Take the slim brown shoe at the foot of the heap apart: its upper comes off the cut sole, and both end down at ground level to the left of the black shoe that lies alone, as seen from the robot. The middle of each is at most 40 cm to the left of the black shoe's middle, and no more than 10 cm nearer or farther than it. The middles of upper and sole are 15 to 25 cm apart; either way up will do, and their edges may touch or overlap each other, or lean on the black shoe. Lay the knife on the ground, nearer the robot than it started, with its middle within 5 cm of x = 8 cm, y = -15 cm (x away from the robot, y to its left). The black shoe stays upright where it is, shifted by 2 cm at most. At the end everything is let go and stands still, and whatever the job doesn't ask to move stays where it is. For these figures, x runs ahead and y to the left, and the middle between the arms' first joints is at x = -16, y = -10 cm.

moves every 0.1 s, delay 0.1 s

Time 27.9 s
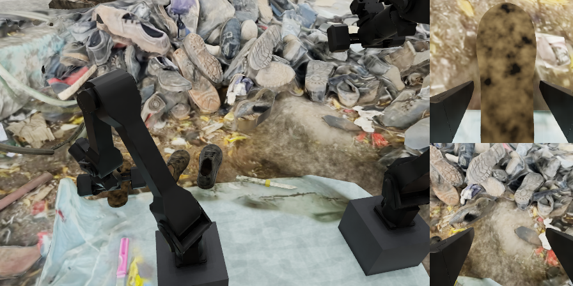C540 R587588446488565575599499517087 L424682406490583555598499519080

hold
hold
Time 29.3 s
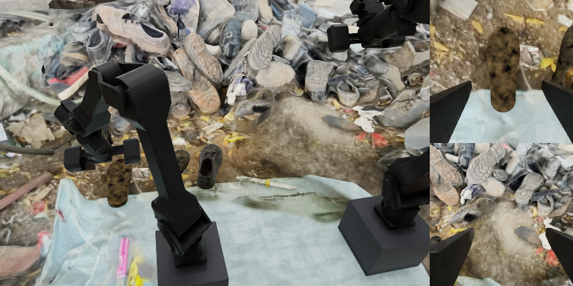C540 R587588446488565575599499517087 L424657402492590543598499520086

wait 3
R495506502498498499500
R482521506494493496500
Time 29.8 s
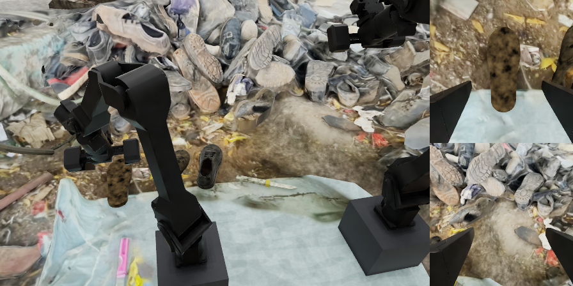C540 R586589446488566575599499517087 L424657402492590543598499520086

R464542509489485493500
R448564506484478489500
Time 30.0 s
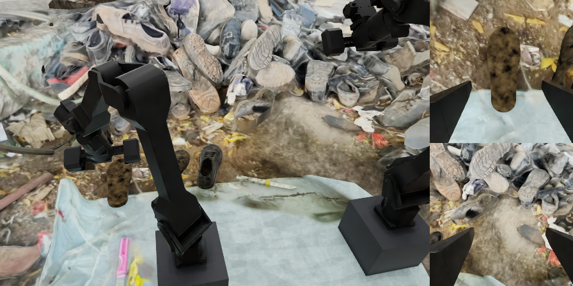C540 R582594447485570570597497523087 L424657402492590543598499520086

R436581498480473485500
R430592485478469483500
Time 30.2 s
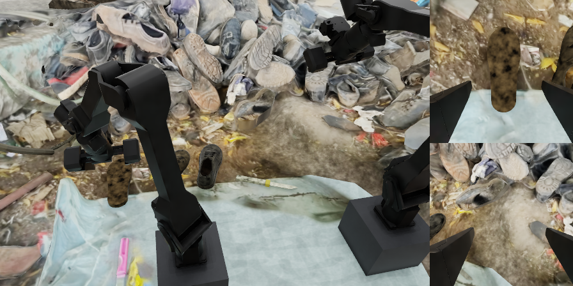C540 R571608448481579558592493540087 L424657402492590543598499520086

R431598469478466481500
R439600454478465480500
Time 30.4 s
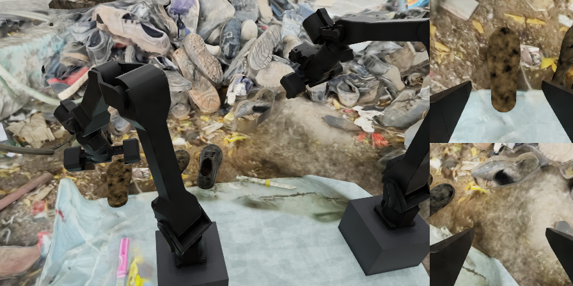C540 R556627443480589540579491560087 L424657402492590543598499520086

R451595443480465480500
R466584440482468482500
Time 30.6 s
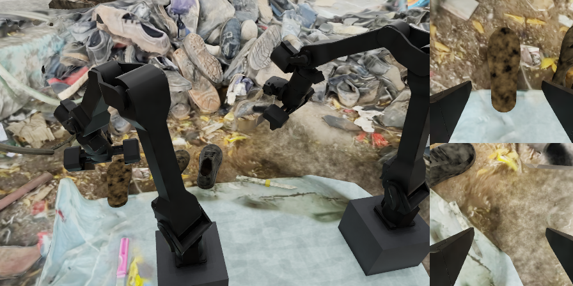C540 R545647433486597521560492579087 L424657402492590543598499520086

R479570444485473485500
R489552455489480488500
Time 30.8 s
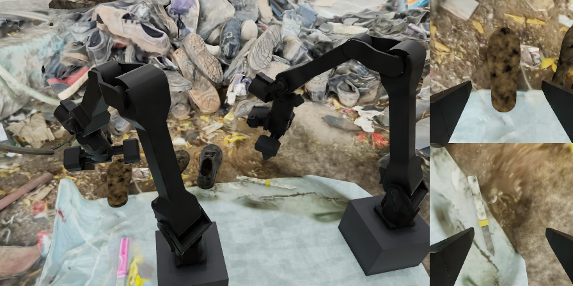C540 R539664421494600507541496591087 L424657402492590543598499520086

R495530473494487493500
R499511490498495497500
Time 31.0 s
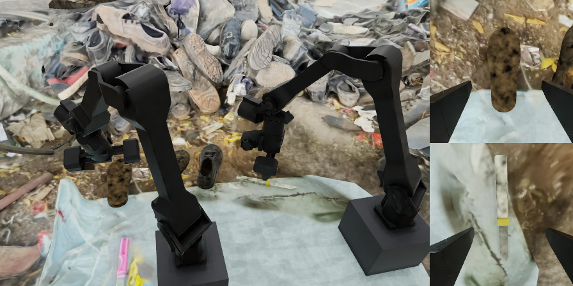C540 R538673412501600500529500596087 L424657402492590543598499520086

R500502499
hold
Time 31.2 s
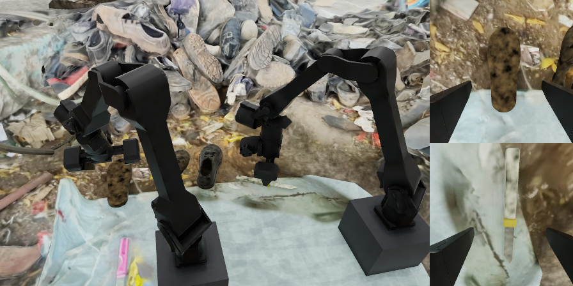C540 R538674411503600498526501597087 L424657402492590543598499520086

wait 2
R497505501500500500460
R493510503500500501460
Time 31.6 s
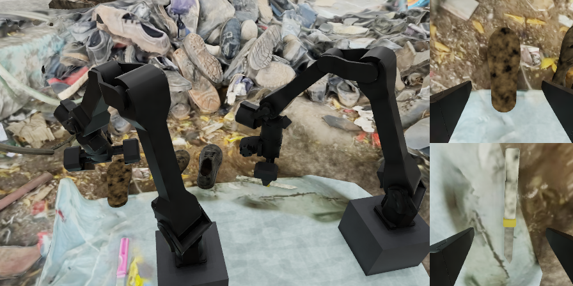C540 R537675411503600498526501597079 L424657402492590543598499520086

R494508502500500501468
R495508502500501500489
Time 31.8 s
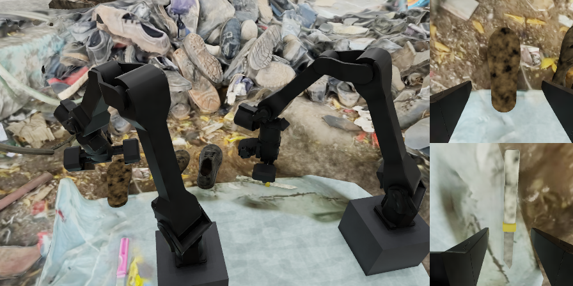C540 R536677411503600499526501596041 L424657402492590543598499520086

R494511502500501500508
R495509502
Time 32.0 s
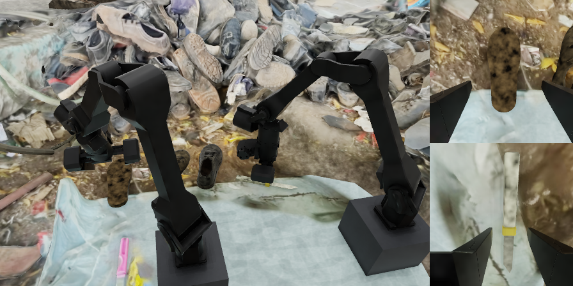C540 R536678412503600499527501596041 L424657402492590543598499520086

R495508502
R495511502
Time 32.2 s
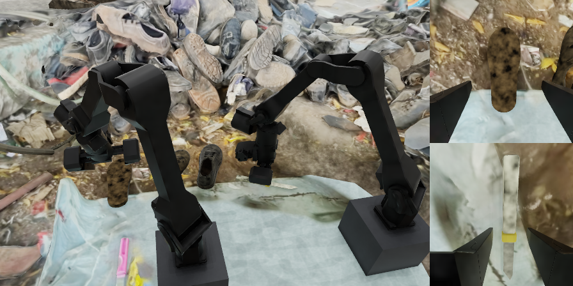C540 R535680412503600499527501596041 L424657402492590543598499520086

R496509502
R498507501
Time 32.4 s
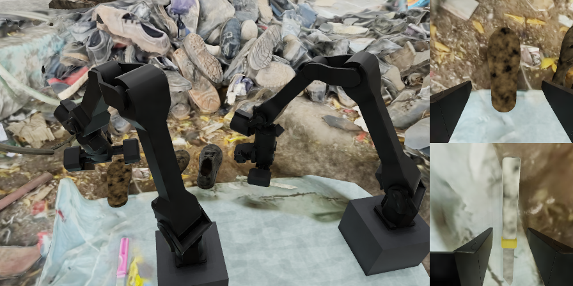C540 R534683412503600499527501596041 L424657402492590543598499520086

R498507501
R499505500500500500460
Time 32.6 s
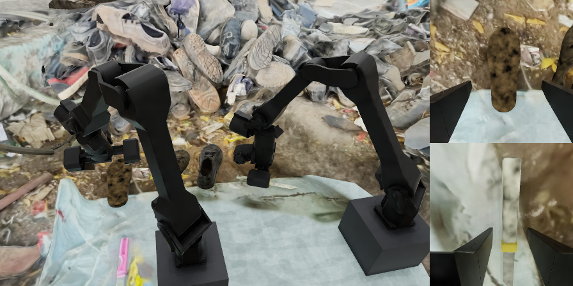C540 R534684413503600499527501596041 L424657402492590543598499520086

R499501500500500500460
R500500500500500500475
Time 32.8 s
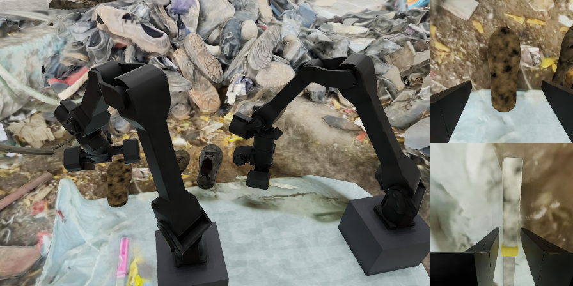C540 R533685412503600499527501596020 L424657402492590543598499520086

R499500501500500500486
R499500501500500500486
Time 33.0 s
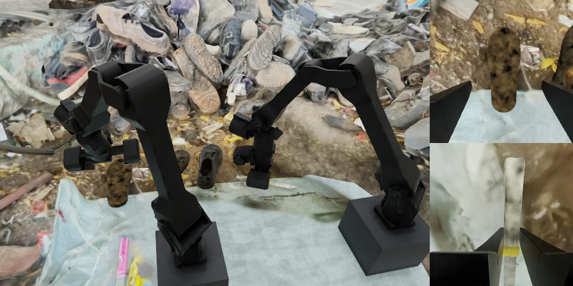C540 R533685412503600499527501596015 L424657402492590543598499520086

R499500501500500500486
R501496499
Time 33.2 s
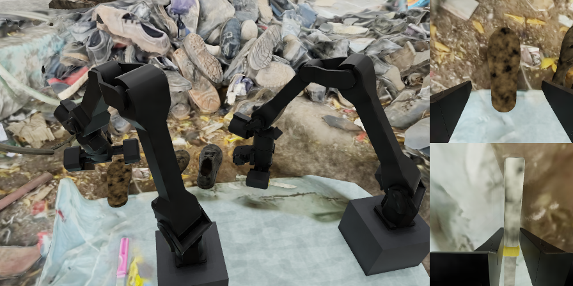C540 R533685413502600499527501596015 L424657402492590543598499520086

R501492497
R504482494
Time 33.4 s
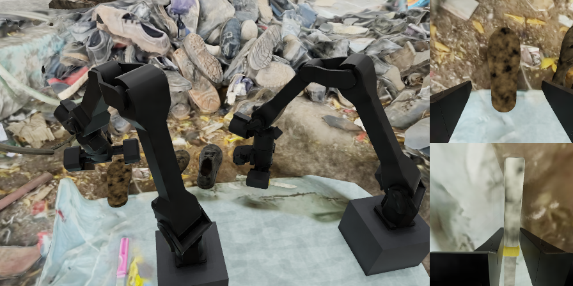C540 R533684412503600499527501596015 L424657402492590543598499520086

R506476490
R508474487
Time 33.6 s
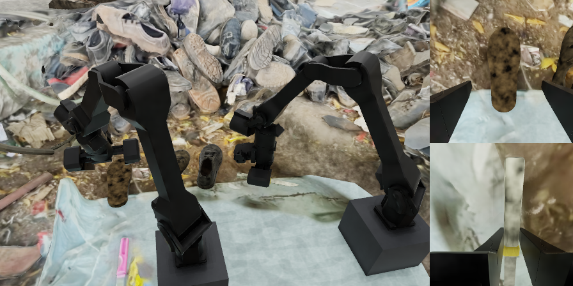C540 R534680411502600499527500596015 L424657402492590543598499520086

R508474487
R505485493
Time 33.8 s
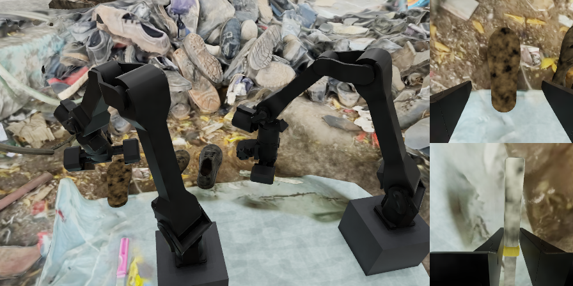C540 R536675409503600499527501596015 L424657402492590543598499520086

R502495497
hold
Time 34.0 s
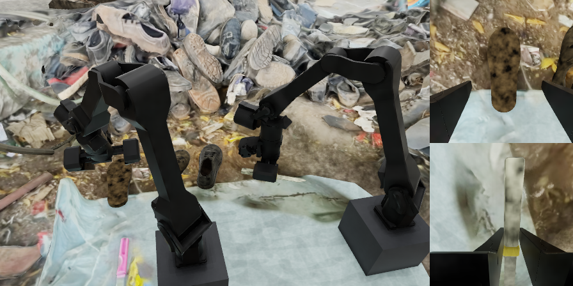C540 R536672407503600499527501596015 L424657402492590543598499520086

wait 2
R501508498
R504525493
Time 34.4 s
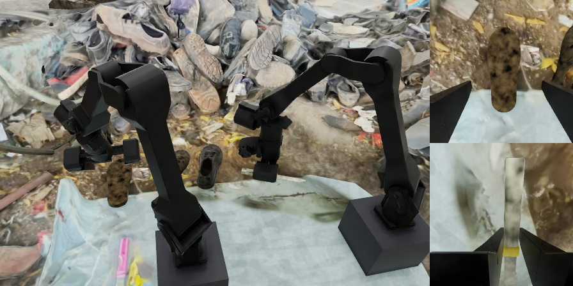C540 R536672407503600499527500596015 L424657402492590543598499520086

R508539487
R508534488
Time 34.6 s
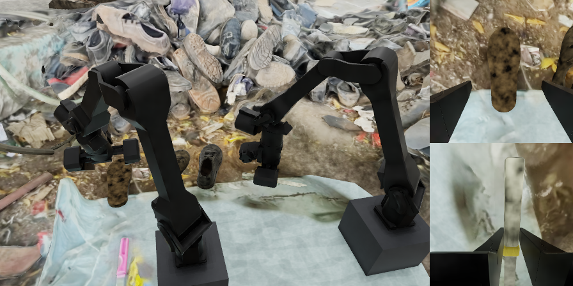C540 R538678405503600499527500596015 L424657402492590543598499520086

R504516494
R500504499
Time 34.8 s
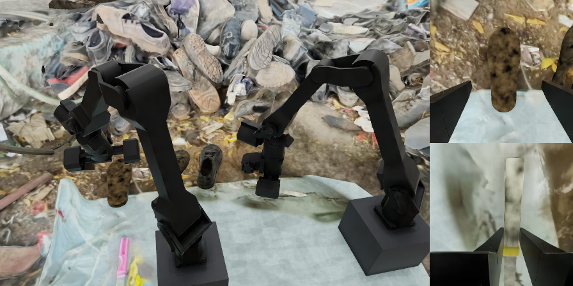C540 R539684403502600499527500596015 L424657402492590543598499520086

R500500500
hold
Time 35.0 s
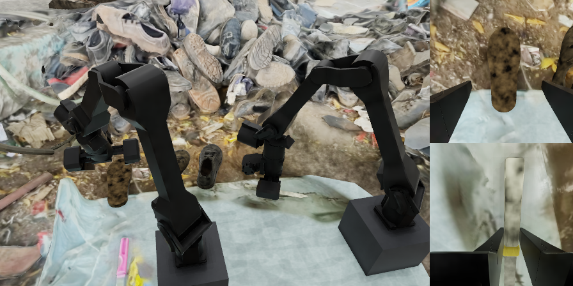C540 R539684403503600499527500596015 L424657402492590543598499520086

hold
R500500500500500500522
R500500500500500500522
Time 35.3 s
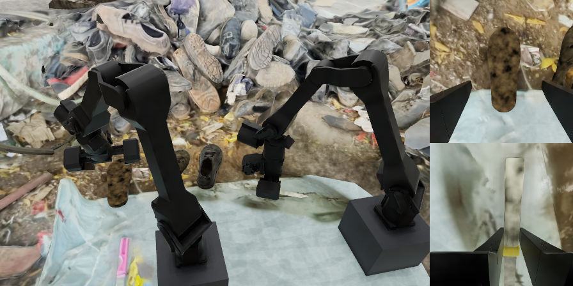C540 R539684403503600499527500596015 L424657402492590543598499520086

R500500500500500500520
hold
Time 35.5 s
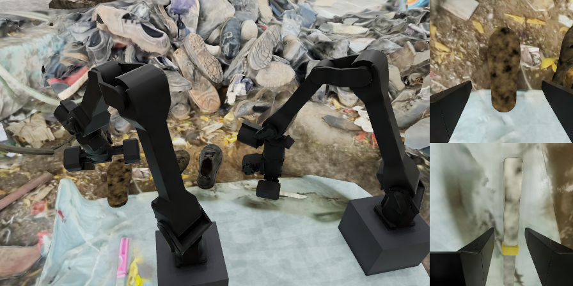C540 R539684403503600499527500596037 L424657402492590543598499520086

hold
hold
R500493500500500500513
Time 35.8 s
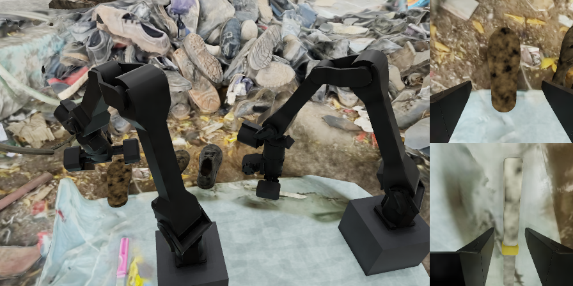C540 R539684403503600499527500596037 L424657402492590543598499520086

R500486500500500500513
R499470501500500500507
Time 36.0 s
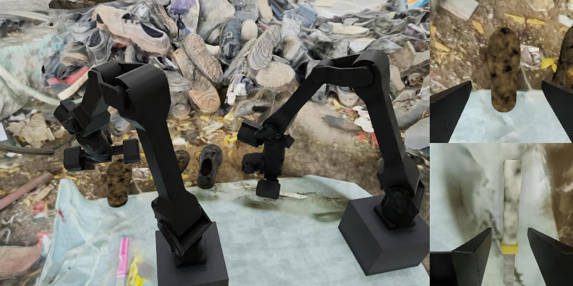C540 R539683403502600499527500596047 L424657402492590543598499520086

R500458501
R499452501
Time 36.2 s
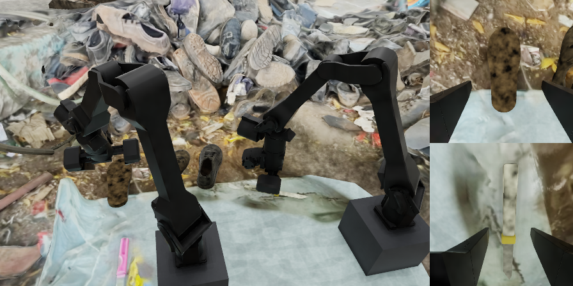C540 R539676403503600499527500596050 L424657402492590543598499520086

R500453500
R499471501
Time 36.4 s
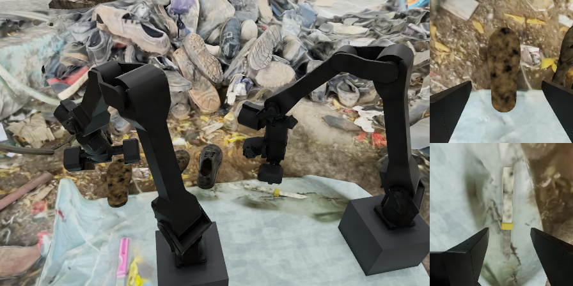C540 R539667403503600498527501596050 L424657402492590543598499520086

R500490501
hold
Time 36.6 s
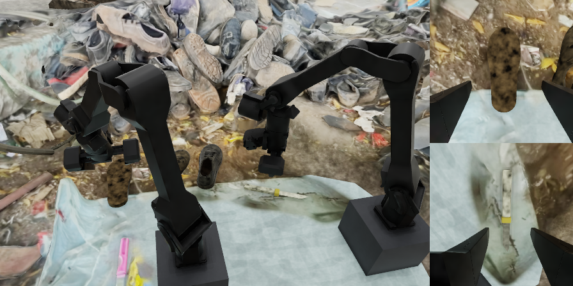C540 R539662403503600499527501596050 L424657402492590543598499520086

hold
hold
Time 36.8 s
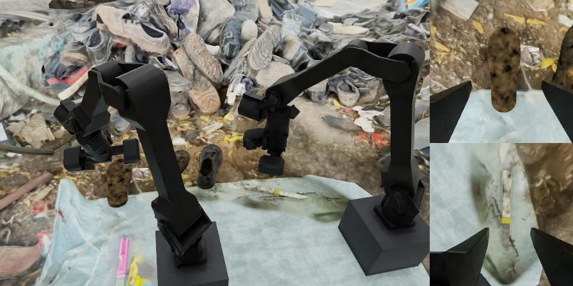C540 R539662403503600499527501596050 L424657402492590543598499520086

hold
hold
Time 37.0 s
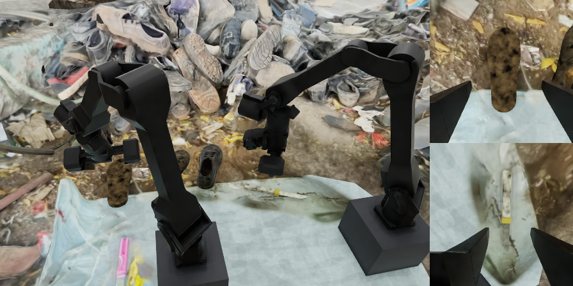C540 R539662403503600499527501596050 L424657402492590543598499520086

hold
hold
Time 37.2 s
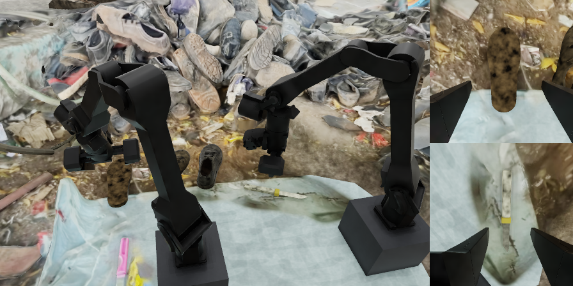C540 R539662403503600499527501596050 L424657402492590543598499520086

hold
hold
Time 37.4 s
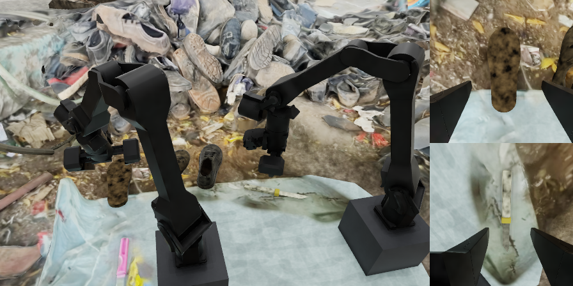C540 R539662403503600499527501596050 L424657402492590543598499520086

hold
hold
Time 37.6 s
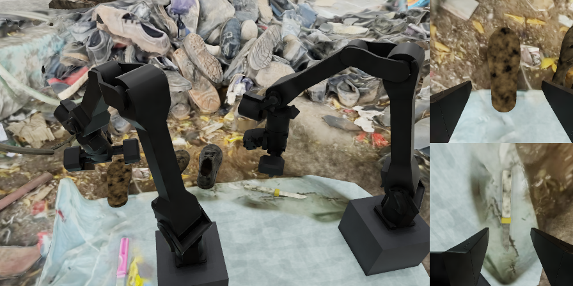C540 R539662403503600499527501596050 L424657402492590543598499520086

hold
hold
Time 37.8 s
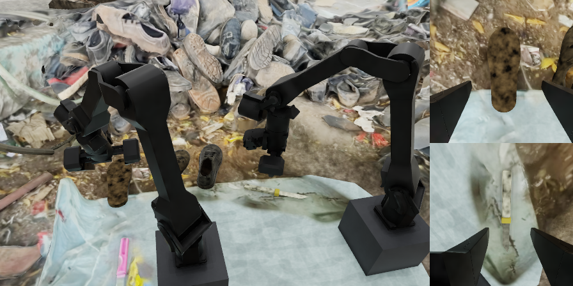C540 R539662403503600499527501596050 L424657402492590543598499520086

done
